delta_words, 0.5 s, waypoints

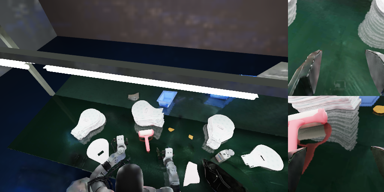R 111 1041 361, -22 34 91, 96 24 15, 82. L -203 1024 428, -10 54 84, 99 0 12, 59. Camera 1107, -2 76 65, 100 3 0

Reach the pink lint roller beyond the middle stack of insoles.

R left 91 down 26 away 18 tipnear 3 cw 2 tipright 10 L right 0 tipaway 0 open 1
